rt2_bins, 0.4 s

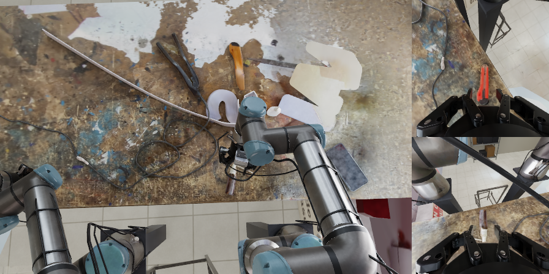R 273 -106 88, -48 12 -87, 24 97 0, 58. L 241 612 96, 0 0 -100, -84 54 0, 67. Camera 150 3 1333, 19 -1 -98, -3 -100 0

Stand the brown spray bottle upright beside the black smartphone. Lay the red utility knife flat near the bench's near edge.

0 120 130 114 128 128 129 87 128 129 111 128 128 128 62
